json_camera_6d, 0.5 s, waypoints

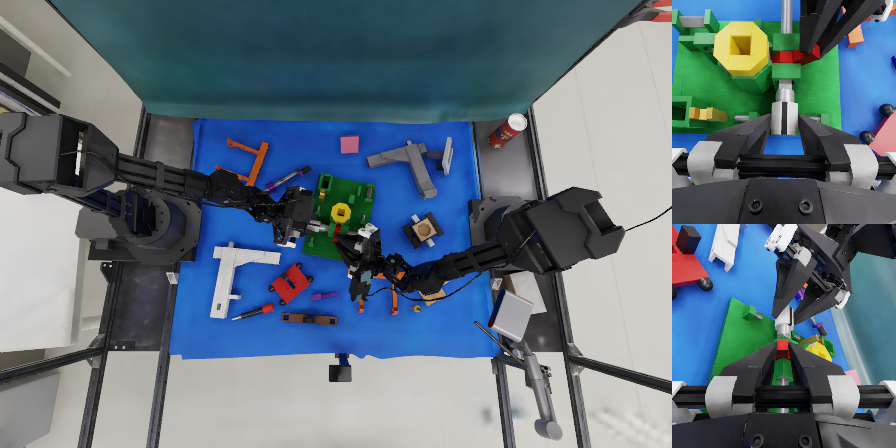R 6 41 735, -80 -43 42, 16 -82 -55, 12. L -63 3 763, 63 27 73, -19 96 -20, 28. Camera 801, 2 -21 -98
{"right": {"position": [0.006, 0.041, 0.735], "rotation": [-0.582, 0.374, -0.722, 0.156, -0.820, -0.551], "gripper": 0.012}, "left": {"position": [-0.063, 0.003, 0.763], "rotation": [0.754, 0.014, -0.656, -0.190, 0.962, -0.198], "gripper": 0.028}}

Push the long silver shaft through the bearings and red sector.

{"right": {"position": [0.006, 0.041, 0.735], "rotation": [-0.581, 0.374, -0.723, 0.155, -0.821, -0.550], "gripper": 0.000}, "left": {"position": [-0.051, 0.006, 0.763], "rotation": [0.757, 0.009, -0.653, -0.186, 0.961, -0.203], "gripper": 0.000}}
